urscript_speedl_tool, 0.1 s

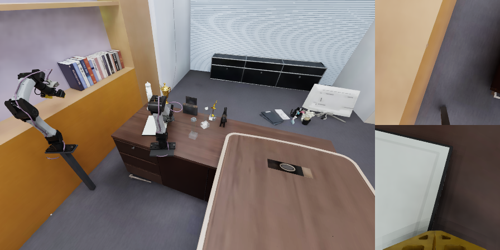R -188 887 1149, -14 74 66, 97 -3 24, 0. L -1046 596 1079, 0 87 48, 100 -1 1, 94. Camera 908, 0 64 77, 100 1 0

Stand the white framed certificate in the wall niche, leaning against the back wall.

speedl(in_tool([0.039, -0.058, 0.027, 0.08, 0.00, -0.17]), a=5) # right
rq_move(255) # right
speedl(in_tool([0.000, 0.000, 0.000, 0.00, 0.00, 0.00]), a=5) # left
rq_move(0) # left
